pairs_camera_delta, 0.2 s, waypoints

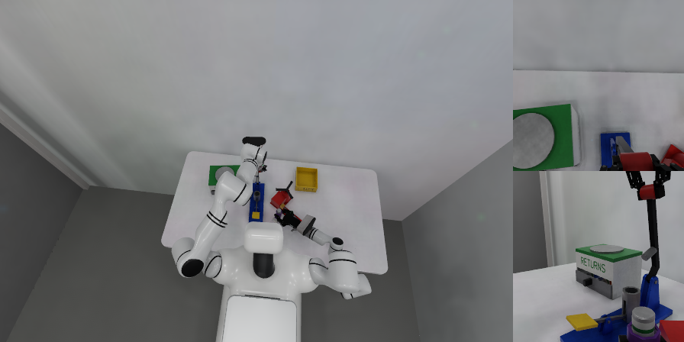R 115 218 1369, -72 -37 59, 65 -66 38, 31. L 5 -5 1300, 2 18 98, 100 5 -3, 32. Camera 1379, 0 -51 -86

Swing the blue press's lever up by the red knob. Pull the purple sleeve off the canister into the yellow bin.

R: position x=-5 y=+0 z=-3 rotation rx=-0.1 ry=-1.1 rz=+0.1 grip=-12 | L: position x=+1 y=-26 z=+16 rotation rx=+2.5 ry=+0.1 rz=-0.1 grip=-5
